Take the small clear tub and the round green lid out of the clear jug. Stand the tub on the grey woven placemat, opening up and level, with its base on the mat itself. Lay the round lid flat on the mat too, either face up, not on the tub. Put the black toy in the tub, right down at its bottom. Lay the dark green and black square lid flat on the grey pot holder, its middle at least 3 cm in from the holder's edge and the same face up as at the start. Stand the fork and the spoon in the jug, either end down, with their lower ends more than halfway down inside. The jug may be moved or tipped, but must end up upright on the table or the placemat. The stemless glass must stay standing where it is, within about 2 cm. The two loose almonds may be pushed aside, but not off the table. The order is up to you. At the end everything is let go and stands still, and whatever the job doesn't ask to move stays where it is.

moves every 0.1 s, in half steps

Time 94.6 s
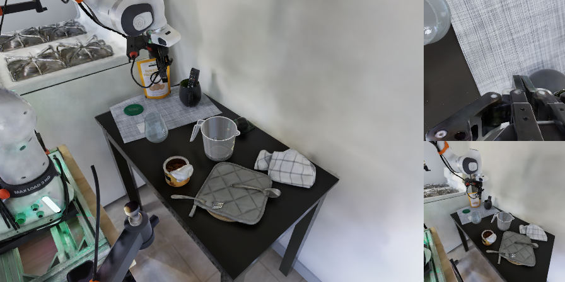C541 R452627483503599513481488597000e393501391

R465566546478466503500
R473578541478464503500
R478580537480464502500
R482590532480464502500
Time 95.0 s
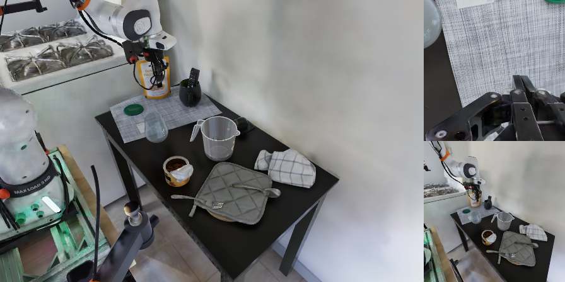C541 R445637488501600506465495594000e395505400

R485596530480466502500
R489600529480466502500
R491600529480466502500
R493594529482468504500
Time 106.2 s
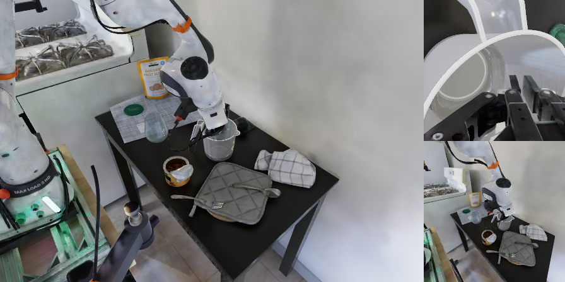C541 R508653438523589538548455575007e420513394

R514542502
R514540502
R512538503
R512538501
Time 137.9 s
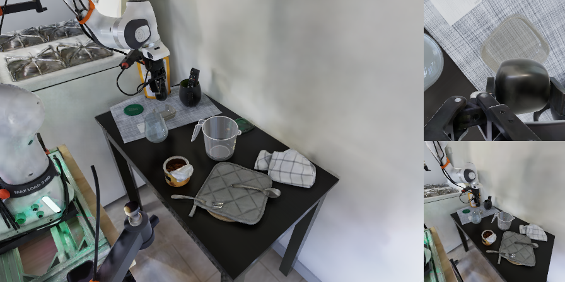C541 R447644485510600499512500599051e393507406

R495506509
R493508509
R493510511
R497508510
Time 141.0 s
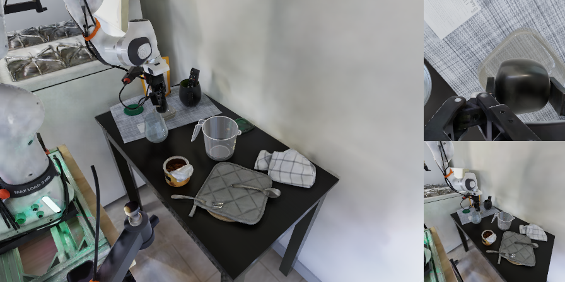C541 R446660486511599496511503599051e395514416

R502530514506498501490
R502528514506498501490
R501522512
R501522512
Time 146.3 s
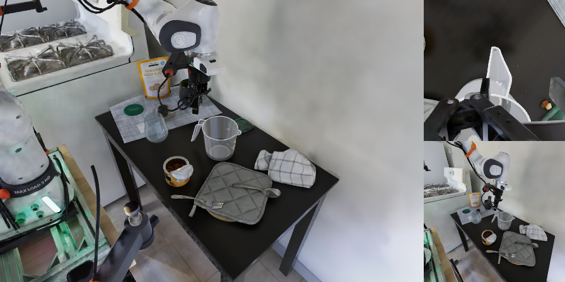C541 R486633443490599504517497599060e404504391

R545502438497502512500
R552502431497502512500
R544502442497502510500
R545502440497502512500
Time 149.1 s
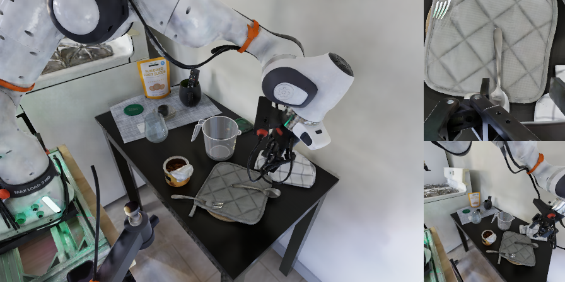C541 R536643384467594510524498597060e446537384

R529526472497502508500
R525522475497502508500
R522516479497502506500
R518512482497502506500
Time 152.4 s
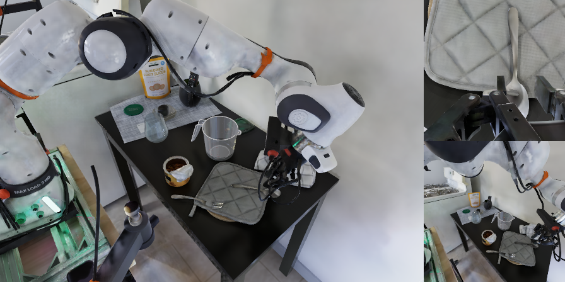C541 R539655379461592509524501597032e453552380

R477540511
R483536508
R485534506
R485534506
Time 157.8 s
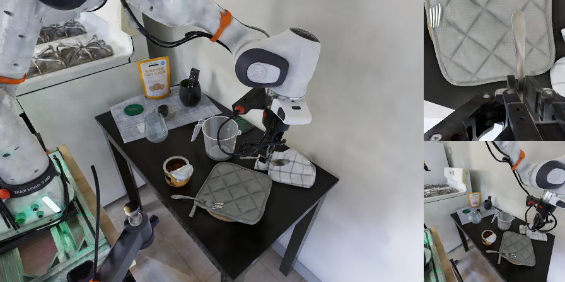C541 R535636385489599492555513582011e432523392

R437416550481538472490
R431432561480538470490
R425444567480538470490
R420458576483538472490
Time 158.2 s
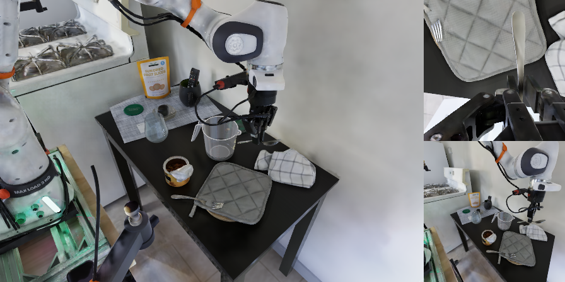C541 R531626392500598480570514570011e421515395

R417470582483536472490
R431482561489526479490
R433488560490526481490
R434490558489528479490
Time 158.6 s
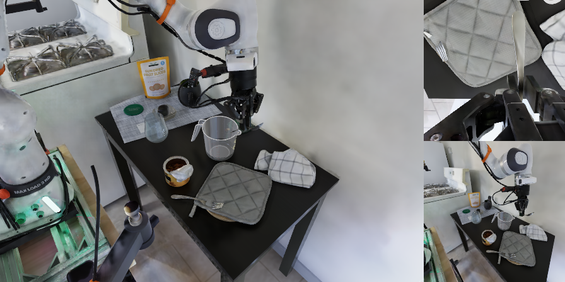C541 R523623404509594468582511556011e411510398

R443492547492524483490
R444492553492522485490
R445492547492520487490
R452492534495516489490
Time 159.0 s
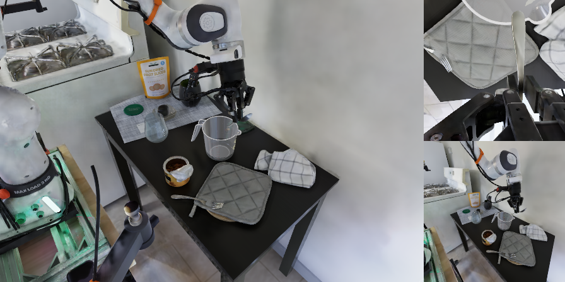C541 R518622411515591462588506547011e407509401

R451490528495516493490
R452490524495514495490
R456490517496512496490
R459490515496512498490
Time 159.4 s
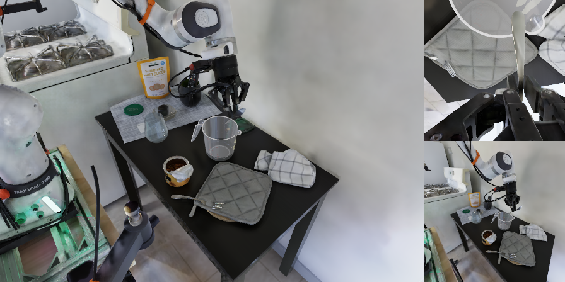C541 R515622417518589457591501541011e405509402

R461492511496510498490
R465492508496510500490
R467492508496508500490
R467492508494508501490
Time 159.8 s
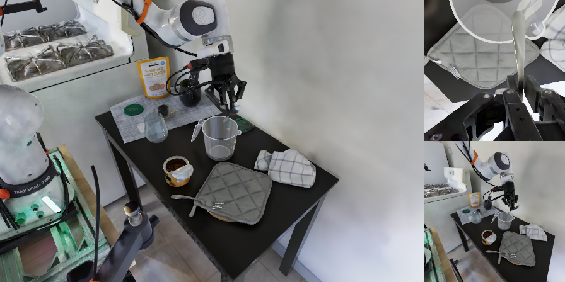C541 R513622419518588455593500537011e404509403

R469492508494508501490
R471492507496506500490
R476492505496506500490
R480492500
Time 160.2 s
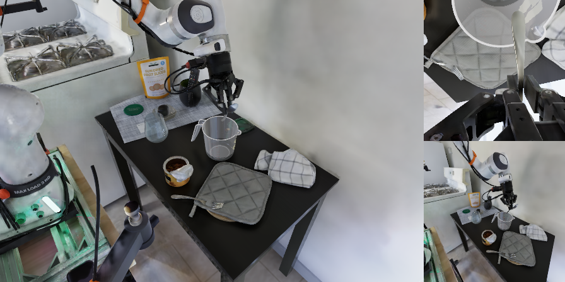C541 R511622421519587454594499535011e403509404

R481494496
R483494496
R483494496
R486494498
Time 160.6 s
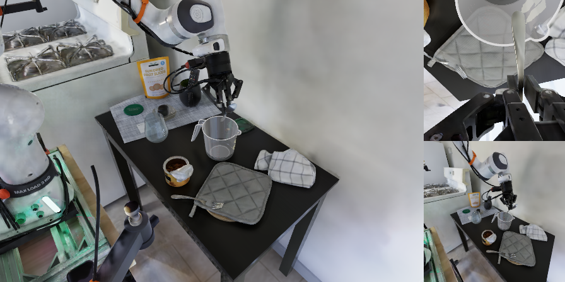C541 R510621420518586453594499534011e403509404

R490494499
R494496501
R496496500
R498496500
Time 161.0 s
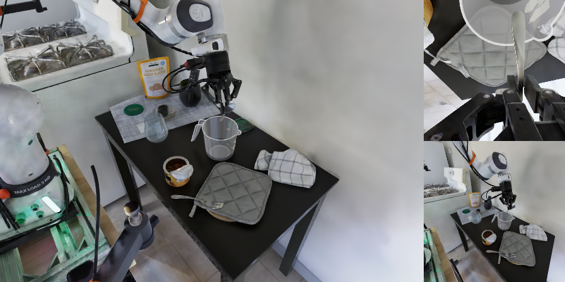C541 R509621420517586452594500534011e402509404

R498496500
hold
hold
hold
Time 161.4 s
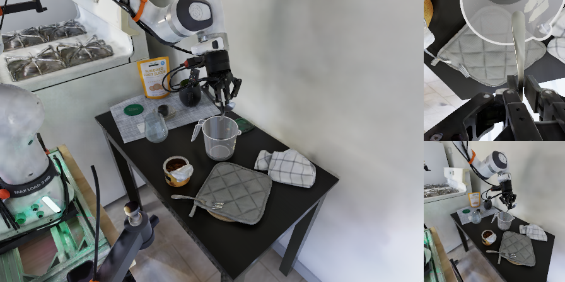C541 R509620420517586452594500533011e402509404

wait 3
R498504500
R496526504
R495548509
R496570515
R501586522
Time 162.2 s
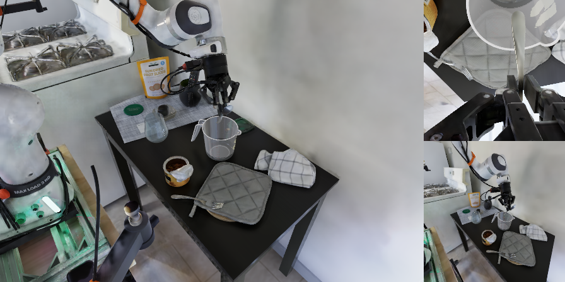C541 R507624420516586451594501534011e402510405

R505596526
R507600525
R509596523
R511590521
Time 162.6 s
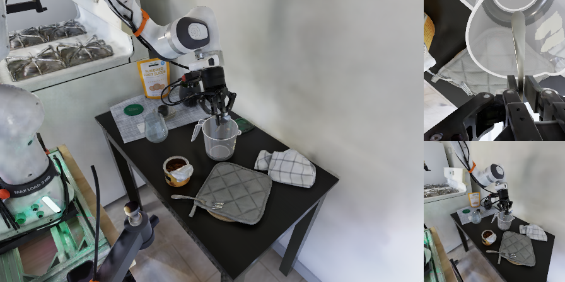C541 R506636423517585451594502535011e404514411

R512568517506502499490
R512556517506502499490
R514548516506502499490
R514546516508502497490
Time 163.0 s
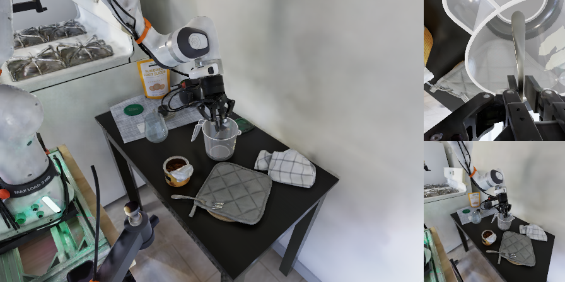C541 R505642423516585450594502535011e406517414

R514546516506502497490
R514544514506502497490
R514542514506502499490
R514542514506502499490
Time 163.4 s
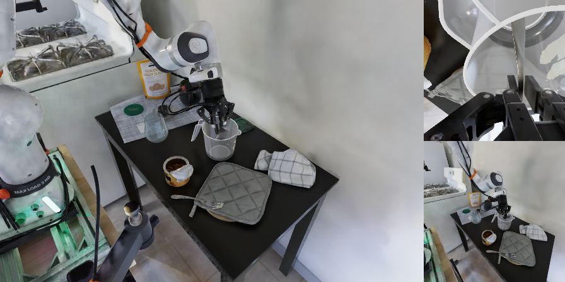C541 R505645424517585450594502535011e406518416

R516538514506502499490
R516538514506502497490
R516536514506502497490
R516532514506502497490
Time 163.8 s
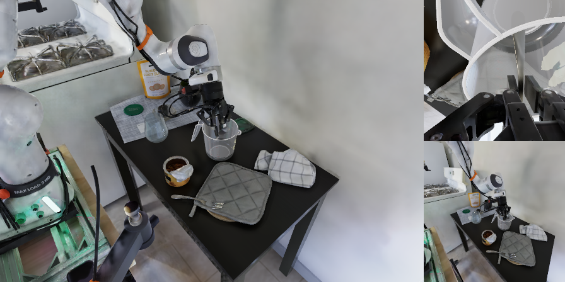C541 R505648424517585450594502535011e407520417

R516528514506502499490
R516524512506502499490
R518522512508504499490
R518522512508502499490
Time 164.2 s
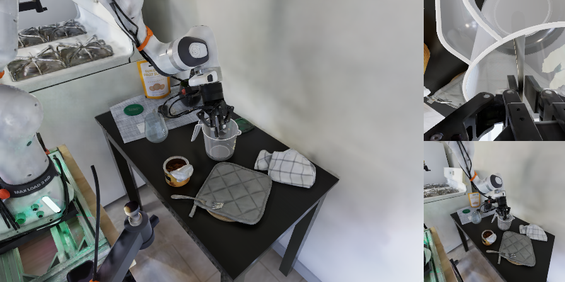C541 R505648424517585450594502535011e407520417

R518520512506502499490
R515518510
R511514507
R507508505
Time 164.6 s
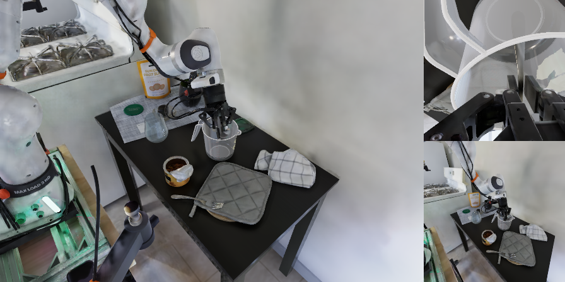C541 R507651426517586452594500533011e409522418

R502502502
hold
R498496500
R498496498
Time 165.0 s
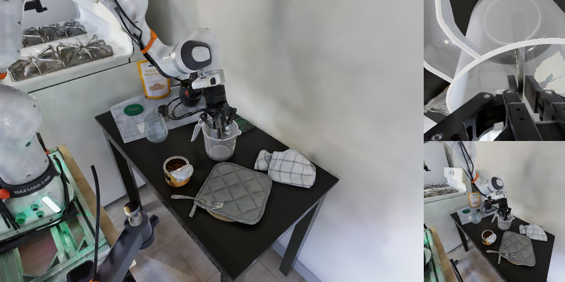C541 R507652426517586452594501534011e409523419

R498496498
R496496498
R496496498
R496496498
R496496498
R496496498
R496496498502500500514
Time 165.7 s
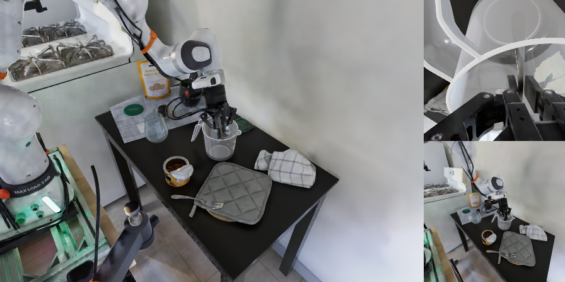C541 R507651426517586452594501534011e409522419

R496494498502500500509
R496488498500500500509
R496484498
R494462501
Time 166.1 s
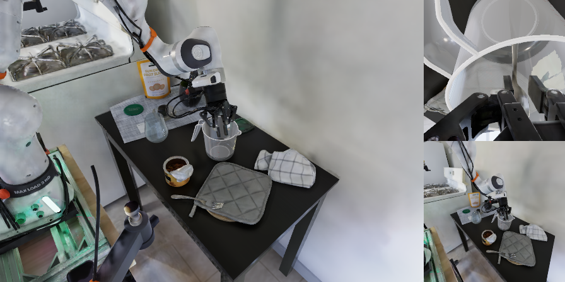C541 R508650427517587453594500534019e409522418

R490440503
R488420503
R487406506
R488396497501490506500
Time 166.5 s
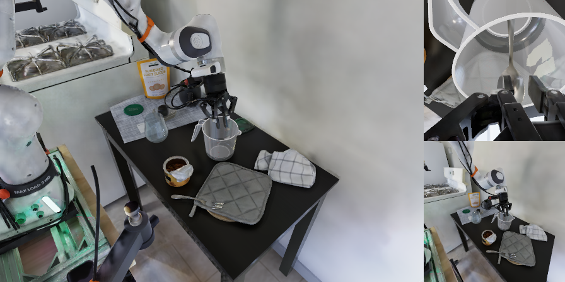C541 R507640429516588455594500534019e406517413

R489392489507480511500
R483418456512472517500
R473448423514468520500
R468476415512472519500
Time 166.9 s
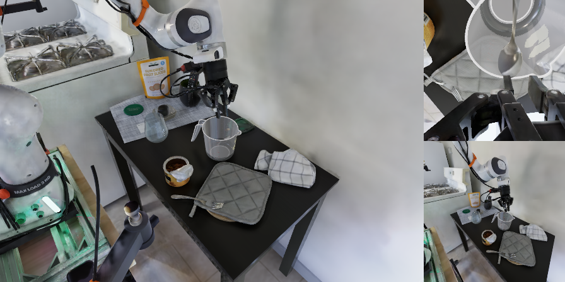C541 R507629426515591462590504544019e404510404

R465494409514472516500
R465500411516470514500
R469504421516472512500
R468502417516472514500
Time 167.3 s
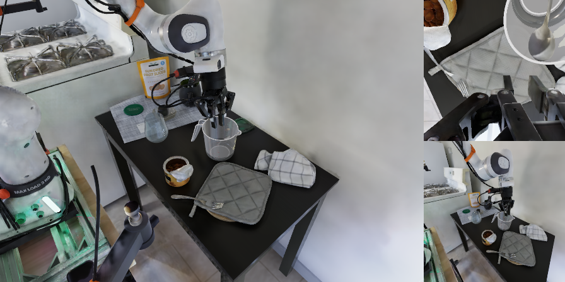C541 R503628411509596472582509557019e402503390

R468500415518470514500
R471500425518472514500
R471506423520472516500
R469510423522472516500
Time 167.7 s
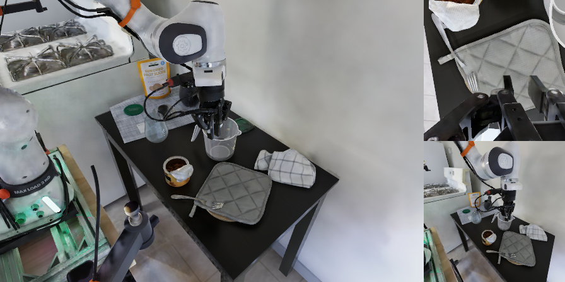C541 R499628398504598481572510569019e400501380

R474512435518476514500
R474522431518474514500
R474530431520472516500
R479530442518476514500
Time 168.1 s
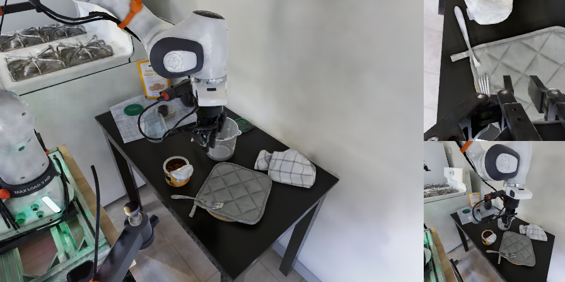C541 R495630387497600491561509579019e399500374

R483540438516474514500
R484550435516472514500
R489550445512476513500
R491558443510478513500
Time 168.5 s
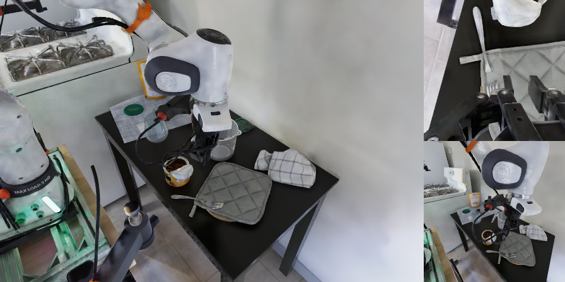C541 R492635379491600502550503587019e401500374

R494560446506480513500
R497552458503484512500
R500550462501486512500
R502542470501486512500
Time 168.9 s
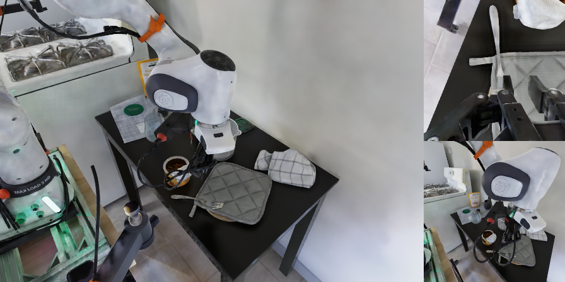C541 R490642374487599506542500591019e406502377

R505536475499488512500
R505532475499490512500
R506528479499492510500
R504526481499494510500
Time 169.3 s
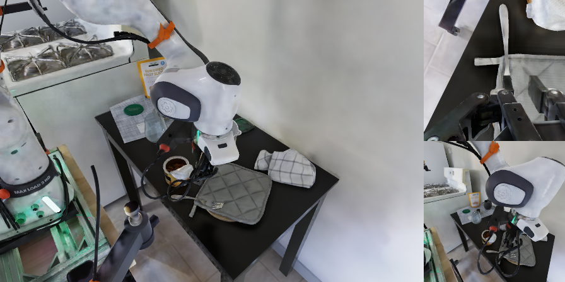C541 R490645371483598508537499593019e410504380

R504526481499494510500
R504526481499496510500
R504522485499496508500
R505520487499498508500
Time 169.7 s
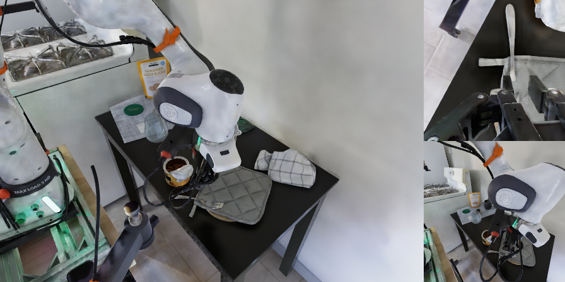C541 R489647369482598509534498594019e412505381

R505518487499498508500
R505514489497498506500
R505512491497500506500
R505512493497500506500
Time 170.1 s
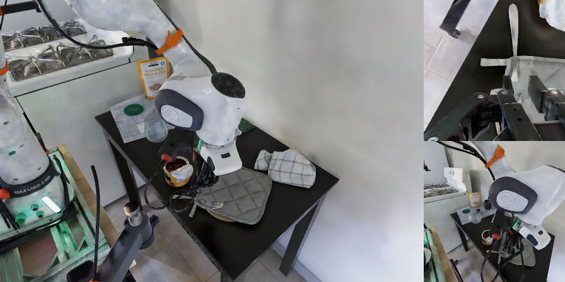C541 R489648368481598509533498594019e413506381

R505510495497500506500
R505510495496502504500
R505510495496502504500
R505510495496502504500
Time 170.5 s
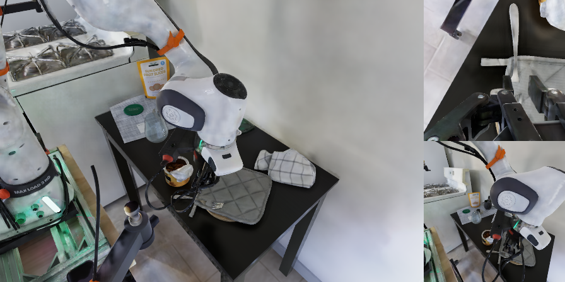C541 R489649368480598509533499594019e414507382

R504508496
R504504498
hold
hold
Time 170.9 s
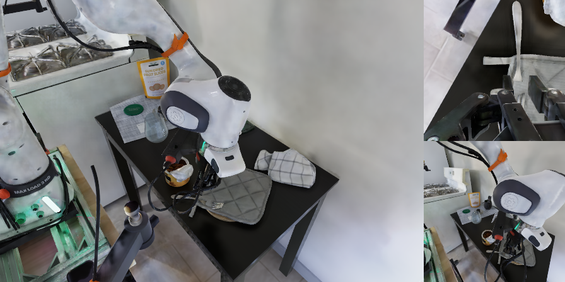C541 R490650367478597507533500595019e416508383

R498496502
R498496502
R496496502
R496496502
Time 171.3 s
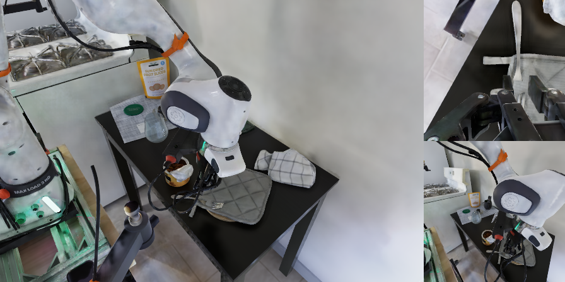C541 R490650367478597507533501594019e416508383

R496496502
R496496502
R496496502
R491514509
R484534516
R479554523
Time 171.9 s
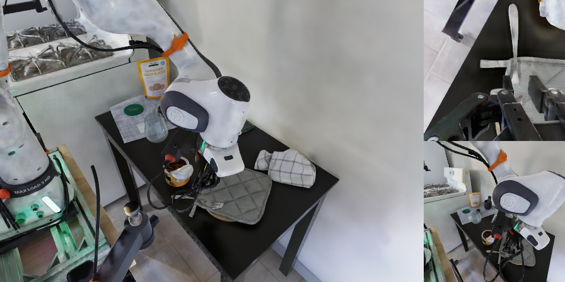C541 R489651370477597509534500594019e416508384

R478568519
R489558507
R494556497496496496500
R497552490496496496500
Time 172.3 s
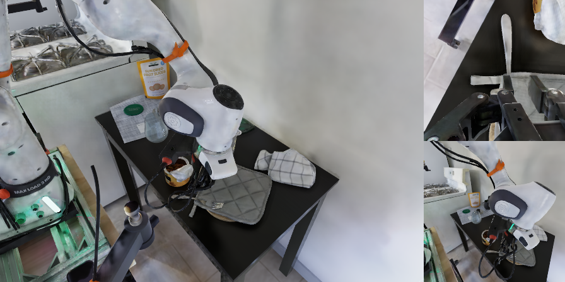C541 R486657373476597509535500594019e418510386

R499552488498496496500
R499552488497496494500
R500546486497496494500
R500540486497494494500
